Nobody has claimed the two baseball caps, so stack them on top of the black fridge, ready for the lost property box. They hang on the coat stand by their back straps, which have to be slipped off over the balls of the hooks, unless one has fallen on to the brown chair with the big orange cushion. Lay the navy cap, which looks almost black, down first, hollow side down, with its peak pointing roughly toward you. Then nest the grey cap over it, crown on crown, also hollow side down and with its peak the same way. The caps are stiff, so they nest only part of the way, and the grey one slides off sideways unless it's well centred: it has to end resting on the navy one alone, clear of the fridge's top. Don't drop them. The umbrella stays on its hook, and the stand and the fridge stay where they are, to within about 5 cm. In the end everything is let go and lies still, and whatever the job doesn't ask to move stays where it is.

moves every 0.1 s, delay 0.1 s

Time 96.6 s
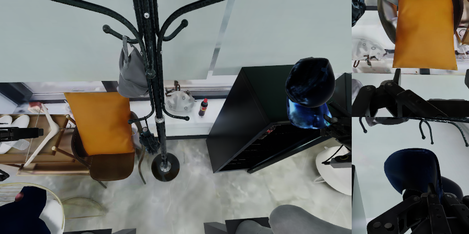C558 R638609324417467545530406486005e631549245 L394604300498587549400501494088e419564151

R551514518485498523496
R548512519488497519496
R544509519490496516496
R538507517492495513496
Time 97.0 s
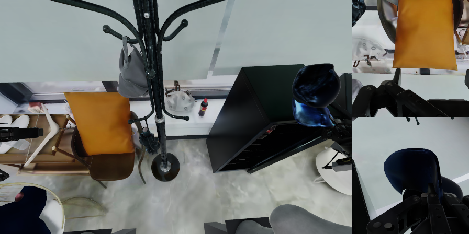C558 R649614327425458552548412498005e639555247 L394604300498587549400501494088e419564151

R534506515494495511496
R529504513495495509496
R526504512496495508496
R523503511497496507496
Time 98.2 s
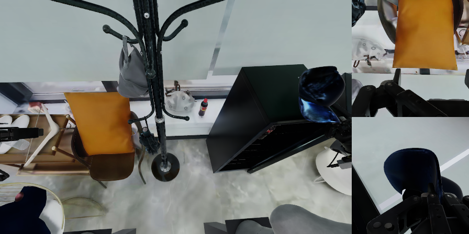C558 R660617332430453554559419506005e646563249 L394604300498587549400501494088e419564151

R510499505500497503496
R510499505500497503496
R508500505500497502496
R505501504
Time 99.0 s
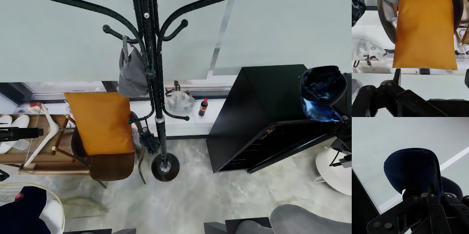C558 R663617333430451552561421508005e648566251 L394604300498587549400501494088e419564151

R498499500
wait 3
R499502499
R499505499500502499496
R499507499
R499510499
R498513499501503499496
R498514499501503498496
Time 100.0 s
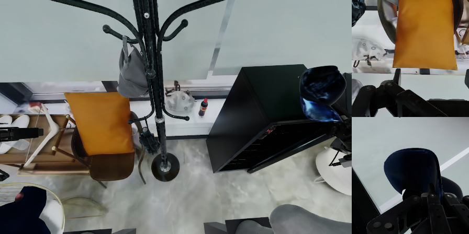C558 R663618333430451552561421508005e649567251 L394604300498587549400501494088e419564151

R497515499502503498496
R497516500502503498496
R497515500501503498496
R497516500501503497496
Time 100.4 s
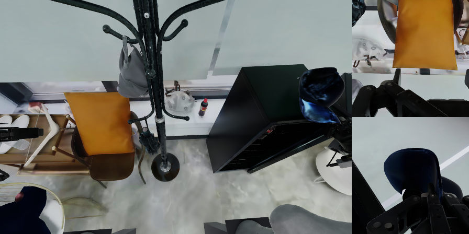C558 R663620333431450553562421507005e649568251 L394604300498587549400501494088e419564151

R497516500501503497496
R497516500501502497496
R496517500500502497496
R496518501500502497496
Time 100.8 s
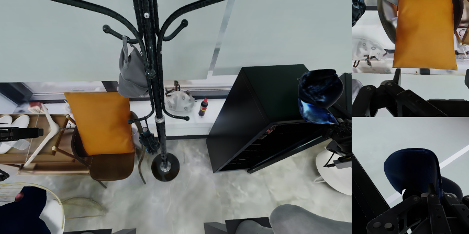C558 R663622333432450553562422505005e650569252 L394604300498587549400501494088e419564151

R496517501500501497496
R496518501500501496496
R496518500500501496496
R496518500500501496496
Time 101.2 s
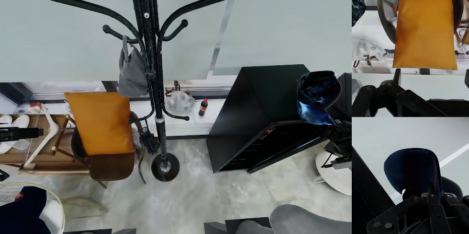C558 R663624333433449554562422505005e651570252 L394604300498587549400501494088e419564151

R496516500500500496496
R496513500500500496496
R496512501500500495496
R496510501500500495496
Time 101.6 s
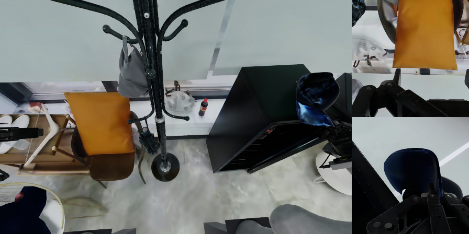C558 R663626333433449554563422504005e652571252 L394604300498587549400501494088e419564151

R496510501500500495496
R496510500500500495496
R497509500500500496496
R498506500
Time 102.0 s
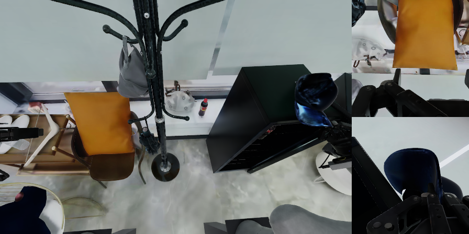C558 R662627333432451554560420504005e652571252 L394604300498587549400501494088e419564151

R499503500
R500502500
hold
hold
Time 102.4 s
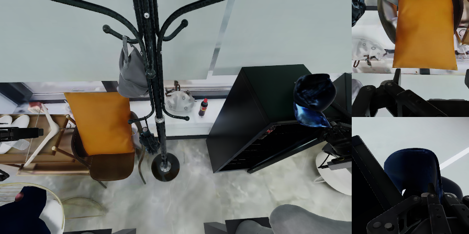C558 R662628333431452554559420504005e652572253 L394604300498587549400501494088e419564151

R500501500499500500526
R500501500499500501526
R500501500500500501524
R500500500500500501515
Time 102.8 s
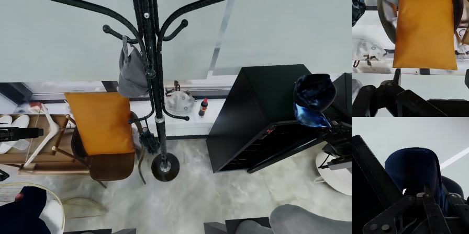C558 R662629333431452554559419504024e652572253 L394604300498587549400501494088e419564151

R500499500500500501507
hold
R500498500
R500498500
R500498500
R500498500
R500498500
R500498500
R500498500
R500498500
R500498500
R500498500
R500498500
R500498500
R500498500
R501498500
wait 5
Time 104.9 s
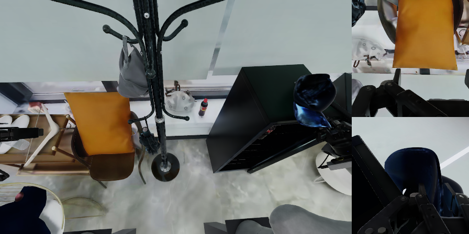C558 R662628333431452554560420504031e652572253 L394604300498587549400501494088e419563152

R508505494 L505502513493496498462
R515510487 L511504526486492496462
R524516480 L516507539481489494465
R531522475 L520508549477487493476
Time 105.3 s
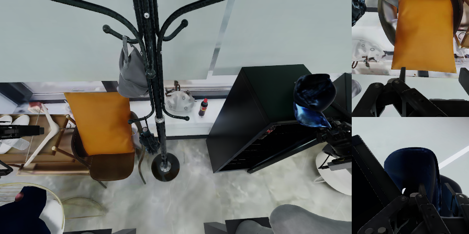C558 R664629332432452555560420504031e653573252 L396605303497590543401503488065e418557158

R527522478 L517507544480490494485
R521521470503499500500 L517508544480490493495
R515518463505499501500 L518507542481490493500
R512516459506500501500 L518505539483490493500
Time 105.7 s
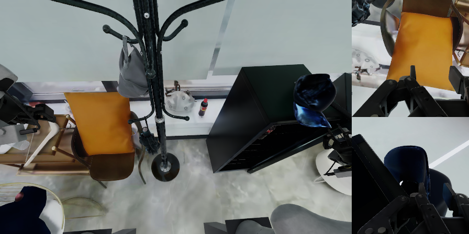C558 R672633324434450556562422502031e657577249 L399608315499597526403505478050e418543178

R504513454509502502522 L519505541483490493500
R496511451512504503522 L520507542483490492500
R490509452514505503520 L520507542483490492500
R478507456516506505511 L521509545482490491500
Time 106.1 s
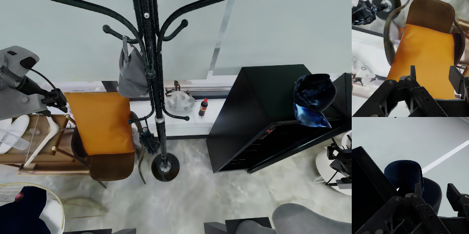C558 R673634311438442553565425494050e660580245 L403611325503599512406507468050e416537199

R469504459517506506500 L521510547481489491500
R467502466516506505500 L520508544483490492500
R463498470517507505500 L520509546483490491500
R461495472518507505500 L521509547483491490500
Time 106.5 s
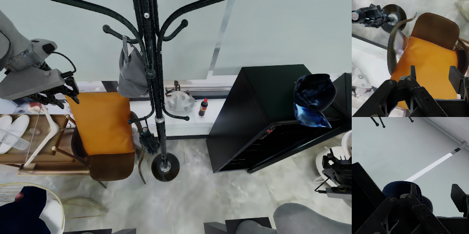C558 R666634301445431547570431480053e662583242 L408615337511599497410508458050e414536220

R463494474517507505500 L520507544484491491500
R462493475517508505500 L522507545484492491500
R462492475518509505500 L525506546483492490500
R463491475517509505500 L526504545484492490500
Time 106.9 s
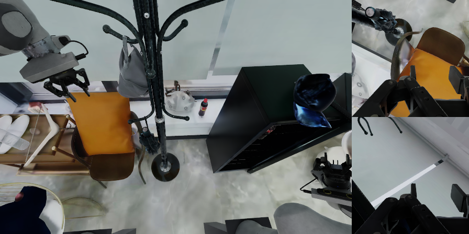C558 R655632295452421538572439466053e662583242 L413618348521596483414510449050e412540240

R463490477517510504500 L532498543485494491500
R463489479517510504500 L537492540487495491500
R463488479517511503500 L542487537488496492500
R472490483513509502500 L533486528491497494500
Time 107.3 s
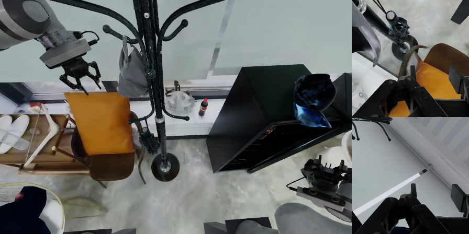C558 R644629290458414529571449452053e662584241 L422619358531591472418510443050e411548258

R473489484513509502500 L534484523493499495500
R471487484513510501500 L537481518494500495500
R467485484515511501500 L543477517494501495500
R472487486512510500500 L535481513495501496500
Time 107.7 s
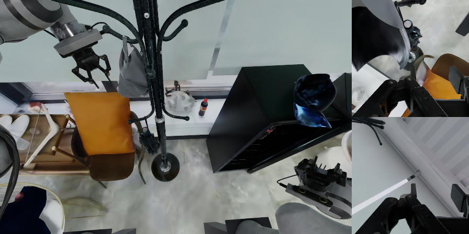C558 R636626287463410523568457441053e662584241 L433615363535587467419511442050e411556268

R468485488513511500500 L523487510497500497500
R465483488513513498500 L511493507
R462482489513513498500 L504495504
R469486491509510497500 L502494501
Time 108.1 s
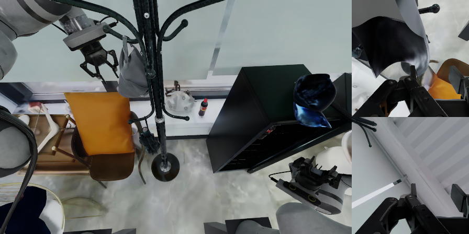C558 R628621286467407515563466430053e662583240 L438613366536586465419511443050e412560272

R472486492508509496500 L502494500
R475487492507509495500 L502494499
R476487492507509494500 L502496500
R477488492506509494500 L501498500
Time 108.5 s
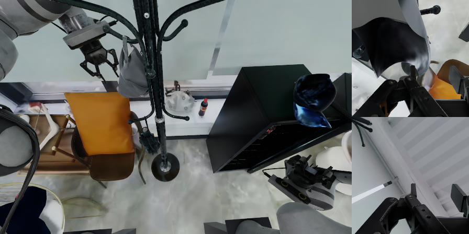C558 R622618285469406511559472424053e662582240 L438612366537586465419511442050e412561273

R479489493505508494500
R481490493505507494500
R482491493504506494500
R483492493504506494500
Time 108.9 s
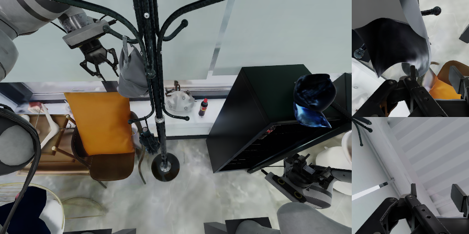C558 R619616285469405510555474421053e661581240 L438612366538586465419512442050e412561273

R483492493505506494500
R485493493504505494500
R487495494504504494500
R490496494503503495500
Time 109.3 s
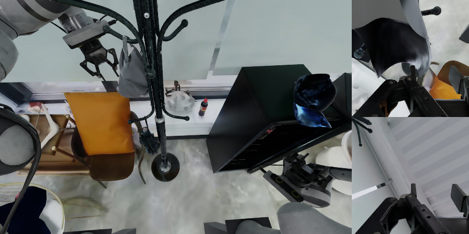C558 R617614285469405509553475419053e661579240 L438612366538586465419512442050e412561273

R491497494503503495500
R492498493502503495500
R492498493502503495500
R494498495502502495500
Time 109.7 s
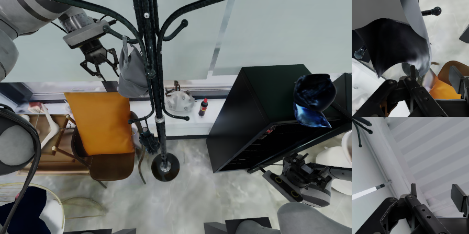C558 R615614284467406508551475418053e660579240 L438612366538585465419512442050e412561273

R496498497501502497500
R497498499
hold
hold
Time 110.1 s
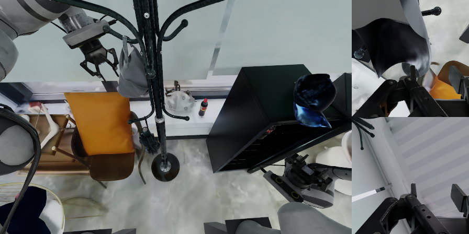C558 R614613283464407508549474417053e660577239 L438612366538585465419512442050e412561273

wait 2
R501502500
R501502500
R501502500
R502502500
R502502500
R502502500
R502502500
R502502500
R502502500
R502502501
R502501501
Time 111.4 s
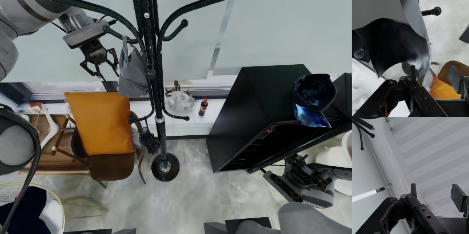C558 R614613283465407508549474417053e659577239 L438612366538585465419512442050e412561273

R501501501
hold
hold
hold
hold
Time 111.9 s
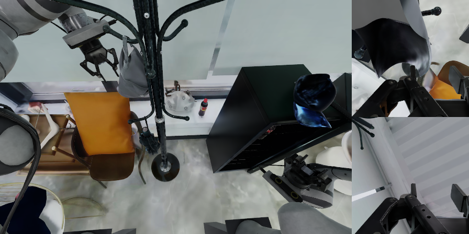C558 R614614283465407508549474417053e660577239 L438611366538585465419512442050e412561273

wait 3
L503510495
L506520490
L509527488
L510529487
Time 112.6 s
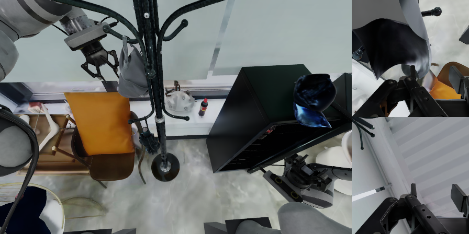C558 R614614283465407508549474417053e660577239 L439615364538585464420511441050e412560272

L509525488
L507521490502502501500
L505517492503502501500
L504514494503503501500
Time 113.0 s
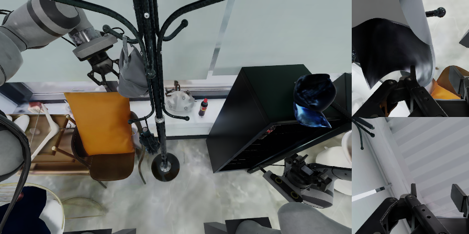C558 R614614283465407508549474417053e660577239 L442621361538585463421510440050e413557269

L503512496503503501500
L502511497503503500500
L501511498504503500500
L501511499504503500500
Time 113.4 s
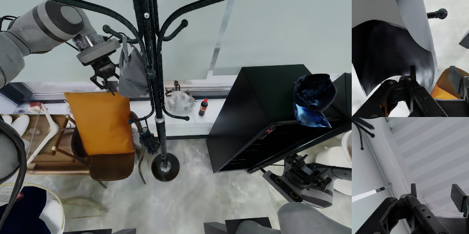C558 R614614283465407508549474417053e660577239 L444624359538585463421509440050e414555267

L500509499504503500500
L500506500503503500460
L499504502503503500460
L499502503504503500460
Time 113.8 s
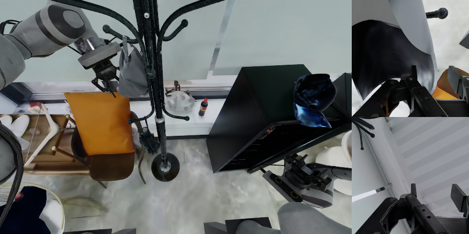C558 R614614283465407508549474417053e660577239 L444626358538585463421509440038e414554266

L499502504504503500463
L499502504504503500472
L499502502503503500478
L498502501501502501481
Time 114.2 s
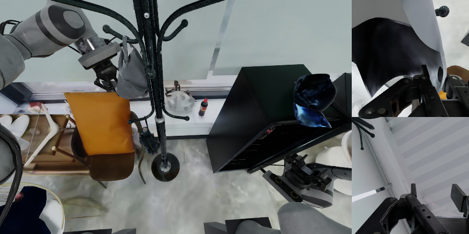C558 R614614283465407508549474417053e660577239 L444626359538585465420511441019e414554266

L498502499501501501482
L498502499500501501482
L499502499500501501482
L499502499
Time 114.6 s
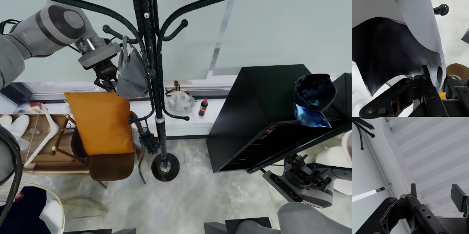C558 R614614283465407508549474417053e660577239 L444626359537586465419512442018e415553265

L499502499
L499502499
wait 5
L495496499499497500490
L491491498499494500490
L486487499499492500490
L482485499500491501490
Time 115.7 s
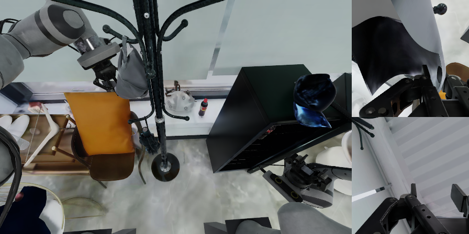C558 R614614283465407508549474417053e660577239 L442625359537586466420511441017e414553264

L484486500499491500490
L488487501499492500490
L491488502499493500490
L493488503499493500490
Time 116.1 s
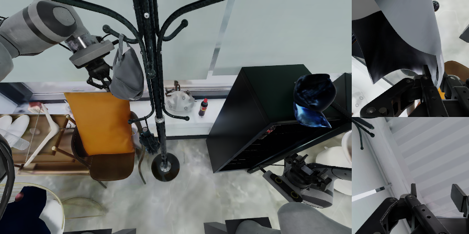C558 R614614283465407508549474417053e660577239 L438624359537587468422510439015e414551263

L494488502499493499490
L496489502499494499490
L498490502499494499490
L500491502499495499490
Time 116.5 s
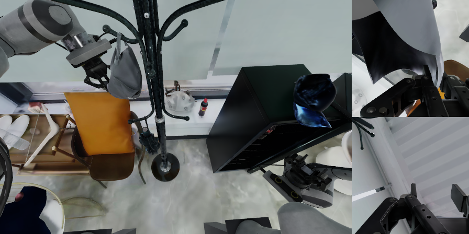C558 R614614283465407508549474417053e660577239 L436623359537587469423510438015e413551262

L501491502498495499490
L502491502499495499490
L502491502499495499490
L502491502499496499490
